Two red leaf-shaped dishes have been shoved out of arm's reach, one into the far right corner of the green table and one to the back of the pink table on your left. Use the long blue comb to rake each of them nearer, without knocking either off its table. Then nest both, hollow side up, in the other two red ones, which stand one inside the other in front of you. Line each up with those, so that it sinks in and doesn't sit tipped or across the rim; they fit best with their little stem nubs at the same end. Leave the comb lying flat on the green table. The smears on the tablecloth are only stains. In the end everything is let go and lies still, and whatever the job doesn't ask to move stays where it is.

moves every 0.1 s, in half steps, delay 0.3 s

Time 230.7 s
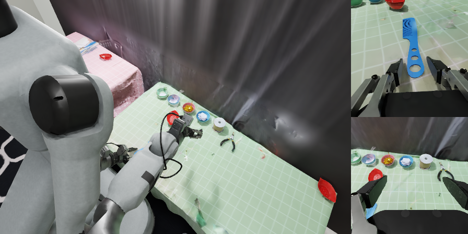C552 R523698395542560568584502446101e447640264 L453751389562557554565500424028e341649372

L499502498500500500473
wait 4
L498486501
L497470504
L493450517505506502490
L490440528509510504490
L485442540511514508490
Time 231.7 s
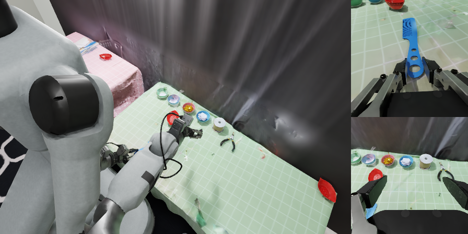C552 R523698395542560568584502446101e447640264 L452749389562557553565500424028e339648374

L485444544513518507490
L484450554515522508490
L482456560517524511490
L481462562519524510490
L480464561518524508490
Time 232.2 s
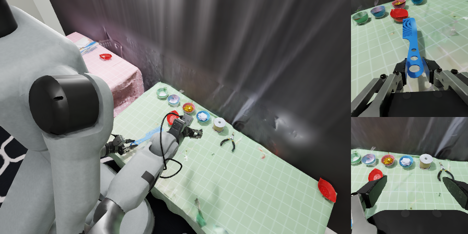C552 R523698395542560568584502446101e447640264 L447738398564558550554513417028e328642384

L477472562519524510490
L478472564519524510490
L478474564520524512490
L476476565522524511490
L478478564521524509490e477456546
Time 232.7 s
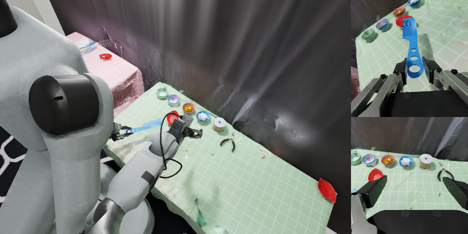C552 R523698395542560568584502446101e447640264 L441731414568557545533531411028e320633400

L476480565520524512490e478456544
L474478571522522511490
L475476572524522510490
L475478568525522512490
L474478566525522512490
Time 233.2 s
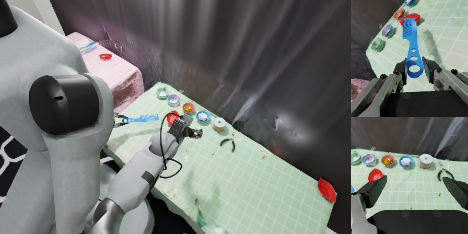C552 R523698395542560568584502446101e447640264 L434727429571557541510549414028e315622413

L472478563523522513490
L472480563523522513490
L473480564525520512490
L472480565525520512490
L468482563525518514490
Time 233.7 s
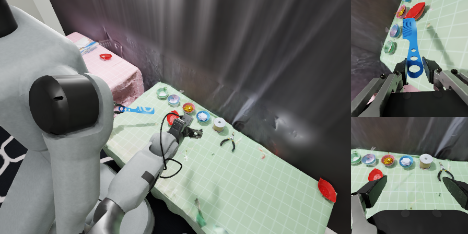C552 R523698395542560568584502446101e447640264 L427723445572557538487566426028e312611422

L469480565526518515490
L472482561525518516490
L470480566526518515490
L469480565526516515490
L466482564526516518490
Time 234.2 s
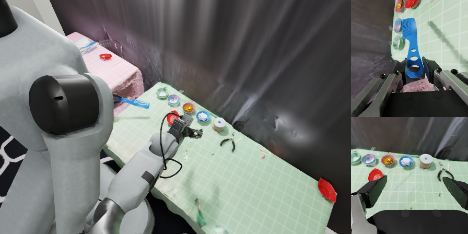C552 R523698395542560568584502446101e447640264 L419718461572558539467577445028e310602428

L471480564527514517490
L471480568527512517490e494480501
L473484564525510516490e493486499
L472480570526506515490
L474482569527504517490
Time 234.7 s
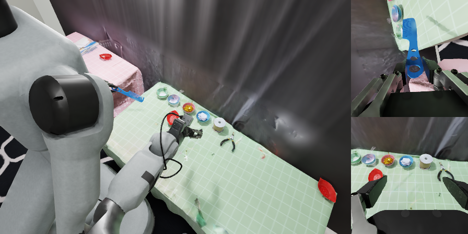C552 R523698395542560568584502446101e447640264 L412714476568559543449581470028e309595431

L476482570527504517490
L479480570527502517490
L477480571527500520490
L481482570525500521490
L483482570525498521490
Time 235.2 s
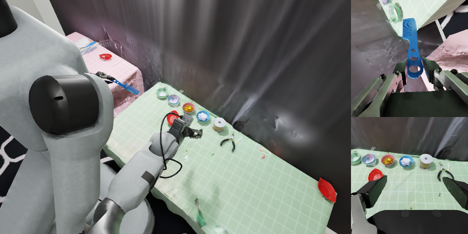C552 R523698395542560568584502446101e447640264 L405711493561558555436576491028e309593432

L483482570525496521490
L488484566523496522490
L486486567522496524490
L486486567520494525490
L487486568519494526490
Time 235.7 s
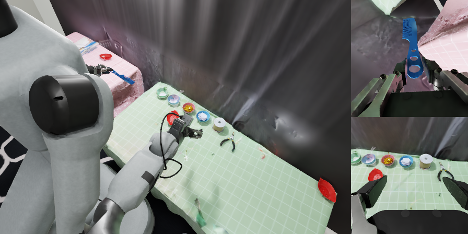C552 R523698395542560568584502446101e447640264 L399707511547555569422562504028e311594434

L489486567519492526490e517532502
L488484570519490526490e522538502
L488486570516490525490
L487484573515490528490
L488484570513488529490
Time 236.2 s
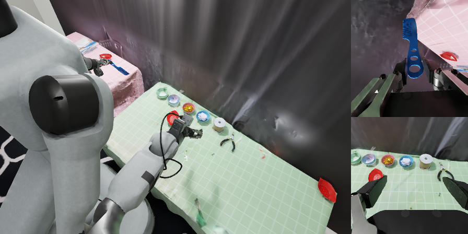C552 R523698395542560568584502446101e447640264 L394704528529552581408540507028e316599436

L499492539508494519490
L500494534504496516490
L490496537504494520490e525526505
L499492539505492518490e530530504
L498494530504494512490
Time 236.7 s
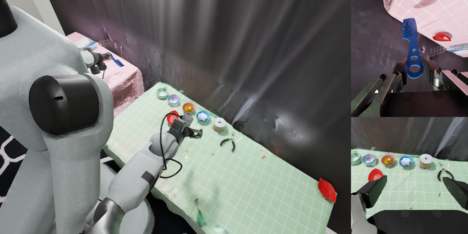C552 R523698395542560568584502446101e447640264 L390702542511549587402519502028e323606438

L498494526503496510490
L496494522503496510490
L502496517502498508490
L501498515502498508490
L499498514502498508490
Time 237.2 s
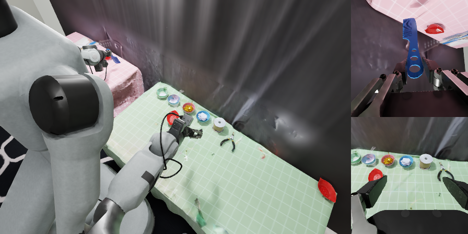C552 R523698395542560568584502446101e447640264 L389700549500546589400507496028e328611440

L500498513499498507490
L500498513499498507490
L503496510
L504500503
hold
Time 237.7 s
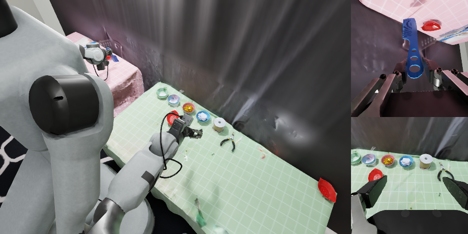C552 R523698395542560568584502446101e447640264 L388699553495546589400501494028e331612441

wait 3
L488502511
L475502525
L455502538
L446496547
L438496554503498501490
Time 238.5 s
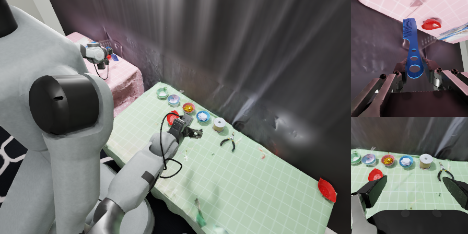C552 R523698395542560568584502446101e447640264 L387701555496546589400500495028e332612442

L437498557
L435502556
L436502555503496501490
L442506552
L442508552
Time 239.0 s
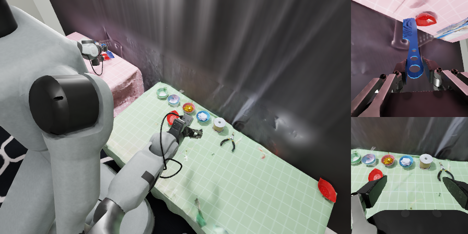C552 R523698395542560568584502446101e447640264 L374701567496545589400500496028e333612442

L445516546
L448522539
L471536518
L484540504
L494534485
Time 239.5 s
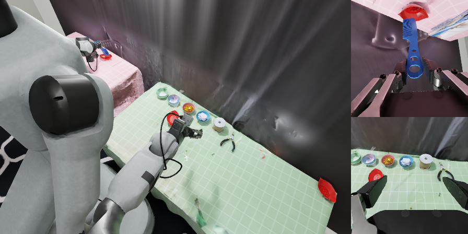C552 R523698395542560568584502446101e447640264 L363705578496544590400500495028e338614444

L493524474
L492512459
L493504449
L496502438499498498490
L501502434
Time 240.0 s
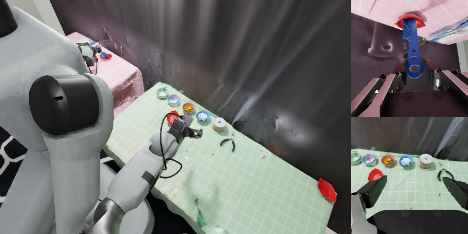C552 R523698395542560568584502446101e447640264 L361712574494544590400500494028e340617442

L504502427499498498490
L502500424
L502500424499496498490
L499502423497494499490
L497502422496494497490
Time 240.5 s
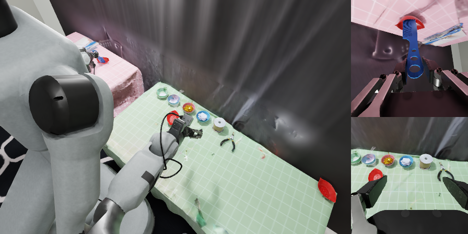C552 R523698395542560568584502446101e447640264 L359711558492544589400500491028e329614438

L492502422496494497490e465490473
L486502423497492499490e467496472
L487500425499490498490
L484498429499490498490
L484498429497488499490
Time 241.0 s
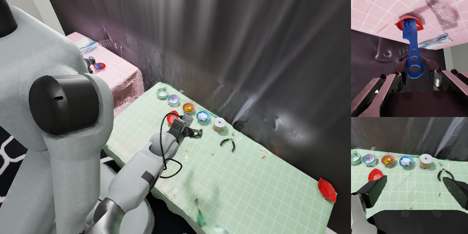C552 R523698395542560568584502446101e447640264 L357712540486546588401500484028e320610433

L482498428497488499490
L482498428497488499490e477504469
L476500426497488499490e476508463
L478502426496486497490
L481500426499486498490
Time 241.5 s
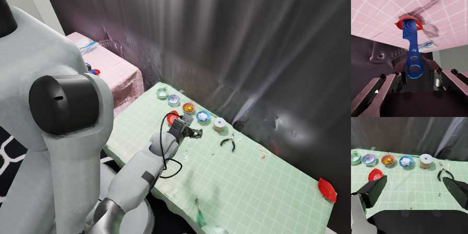C552 R523698395542560568584502446101e447640264 L352711523477546586403500474028e315608429

L484498429499488498490e482508467
L488500427497492499490e479512457
L488502423497492499490
L490500423499492498490
L496502425
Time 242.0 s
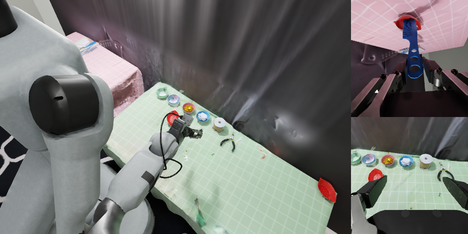C552 R523698395542560568584502446101e447640264 L347711505468548582407500464028e311610422

L502504424e480516447
L503506421e481520435
L499504426
L498498437
L502488458e484506454
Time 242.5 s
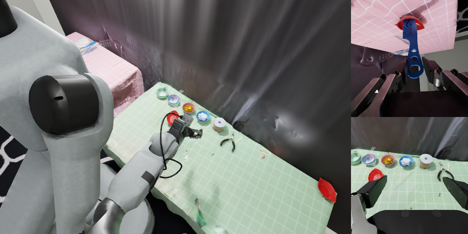C552 R523698395542560568584502446101e447640264 L346711487466548581408500461028e307612412

L501482468e484504449
L501462477
L503446480
L515446474e483490464
L519454464e487504441
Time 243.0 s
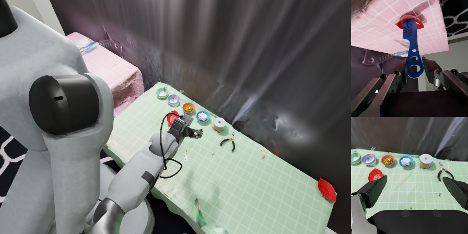C552 R523698395542560568584502446101e447640264 L346707476465548580408500460028e303613402

L508478468
L501492490
L499496503
hold
hold
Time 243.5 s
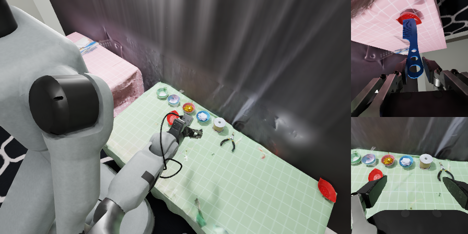C552 R523698395542560568584502446101e447640264 L349699470466548580408500461028e300611395

L510488501501500493490
L521478500504502486490
L540482499507504476490e493502449
L553492497508506468490e495514428
L553504489506502465490
L556508495507502462490
L562514494504504461490e507516437
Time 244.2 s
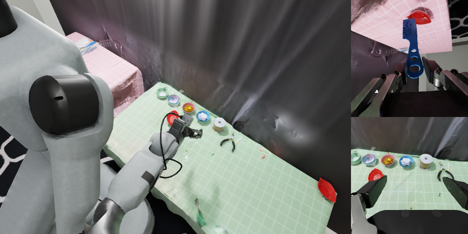C552 R523698395542560568584502446101e447640264 L357696470476550584408517464028e299611389

L558518494502504462490e512520421
L553520492500502462490
L552520495498502462490
L554520496498502462490e524524435
L555522493497498461490e536534419
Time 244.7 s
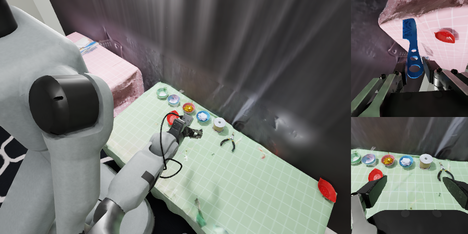C552 R523698395542560568584502446101e447640264 L374699469498552586419549468028e302616374

L549526490497494461490
L551524493498494462490
L550526491495494462490e555538429
L552524490495492462490e567540418
L543526491495488462490
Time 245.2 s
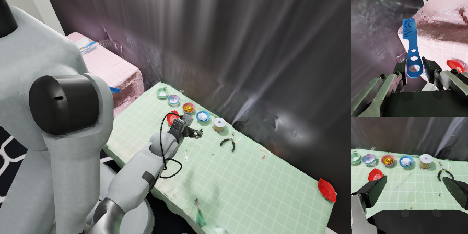C552 R523698395542560568584502446101e447640264 L389704467516551585441573467028e309622360

L545524491495488462490
L546526489493490463490
L547526486493490463490
L543526488496488463490
L544528485494488464490
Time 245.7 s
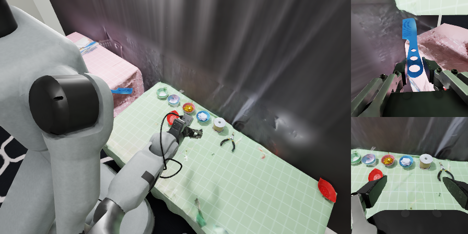C552 R523698395542560568584502446101e447640264 L403710463527547584472587460028e321630348

L544530485493488463490e517522518
L544528485493488463490e507520530
L547530482493492465490
L549530478493492463490
L544530481493490463490e526524518
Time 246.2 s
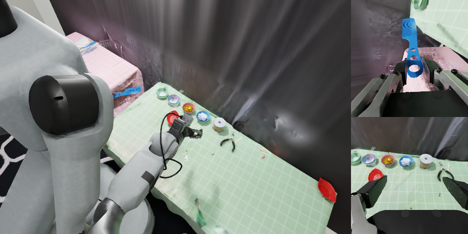C552 R523698395542560568584502446101e447640264 L414715460533540585508589455028e330636346

L541532480492488464490e519524531
L548528479493492465490
L549528478492492464490
L547530477491492462490e529524528
L544530476492492464490e522524540
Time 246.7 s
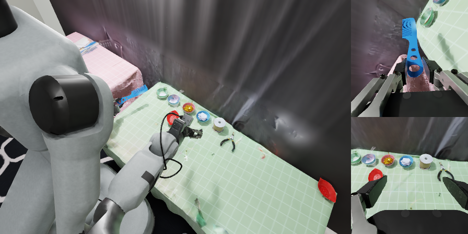C552 R523698395542560568584502446101e447640264 L426721456538533586541578452028e336641350

L551530472492498464490
L554530469489498463490
L553530467485498465490
L555528463485498465490e530520538
L558526460485500467490e521520548
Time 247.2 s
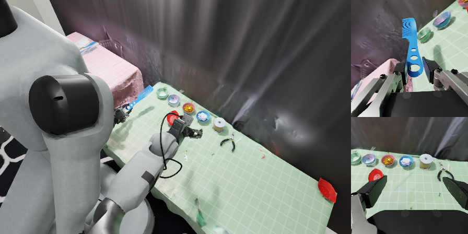C552 R523698395542560568584502446101e447640264 L438727450543525586567555450028e344646355

L565526456484506470490
L561522453483506473490
L558520453482506476490
L557516449482508483490e507508530
L554512448482510487490e496508539
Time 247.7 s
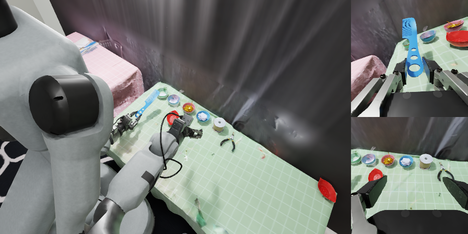C552 R523698395542560568584502446101e447640264 L452732440551523583579525444028e351650361

L558504444484516491490
L555500443483516493490
L549498444484516500490
L546498441484516504490e479500529
L543496440486518508490e478500539
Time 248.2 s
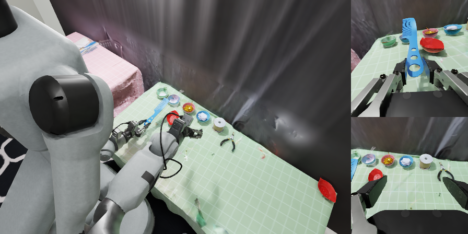C552 R523698395542560568584502446101e447640264 L466735427561530573575506434028e353651364

L550490437489522508490
L550494437487520509490
L546500439487520509490
L541512441488518511490e507506530
L541518446490518510490e515508537
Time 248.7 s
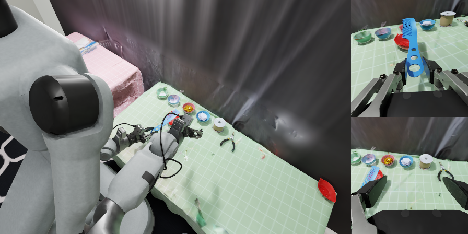C552 R523698395542560568584502446101e447640264 L477735412569544558564502423028e351651369

L541526453493518508490
L528532464495512507490
L519536472495508507490
L509520484496506505490e516504525
L504520491e514504531
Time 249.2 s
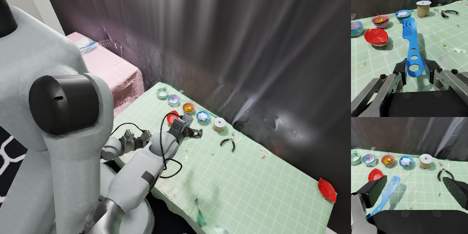C552 R523698395542560568584502446101e447640264 L486741400572554544552500415028e354653373

L504522495
L502526492499502503490
L502522492
L502518495e513502520
L503512496e512502526
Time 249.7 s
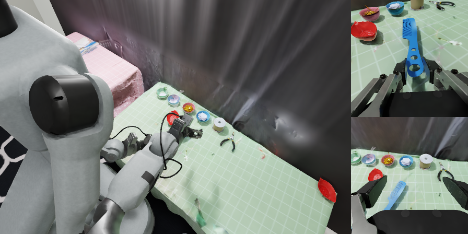C552 R523698395542560568584502446101e447640264 L488746397572556541550500413028e358654377

L502512499501504502490
L498516501
L496518500
L497512499
L501504497e505500509
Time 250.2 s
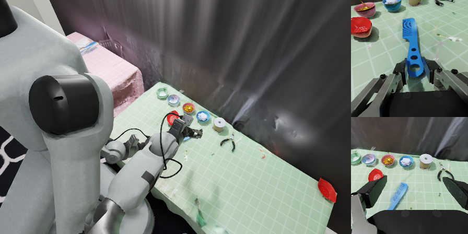C552 R523698395542560568584502446101e447640264 L489749396572557540549500413028e361654379

hold
hold
L496502502
L496502502
hold
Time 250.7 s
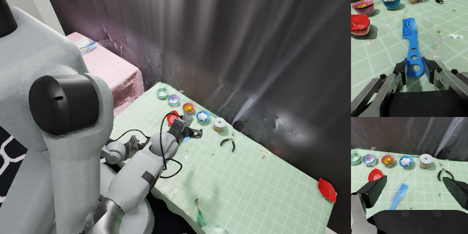C552 R523698395542560568584502446101e447640264 L489750396572557540549499413028e362655380

hold
hold
R500500500500500500460 L500500500500500500540
R500500500500500500460 L500500500500500500540
R500500500500500500462 L500498500500500500540
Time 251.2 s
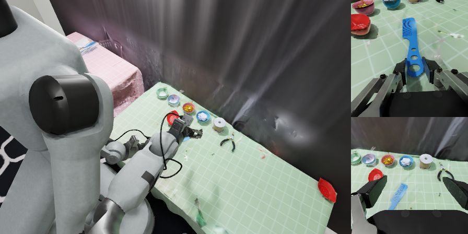C552 R523698395542560568584502446101e447640263 L488751396572557540549500413028e362654380

R500500500500500500481e525494487 L500498500500500500540
R500500500500500500492e531492486 L498484501500500500536e492498523
L496470502500502500525e482496530
R503504505500504500500 L490450507500506500511
R509508509500506500500 L483442514498506501500
